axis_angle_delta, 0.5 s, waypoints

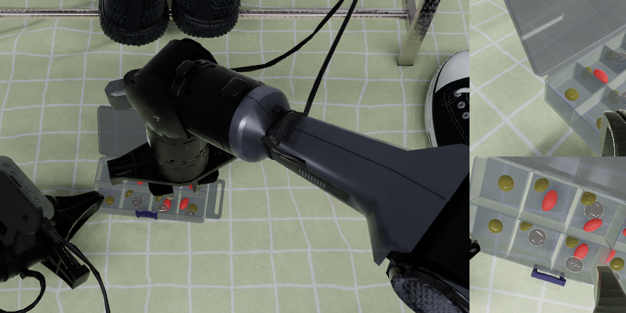R 285 40 55, 1 3 -100, 22 -97 -2, 22. L 270 144 31, 61 -65 -45, -72 -69 1, 0. Camera 12 -1 714, 42 -3 -91, -1 -100 2

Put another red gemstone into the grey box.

right position: 5.1 -11.3 -0.3; rotation: -0.03 0.01 1.00 36.9; gripper: 2.2
left position: 0.2 0.2 -0.6; rotation: 0.56 0.64 0.53 1.2
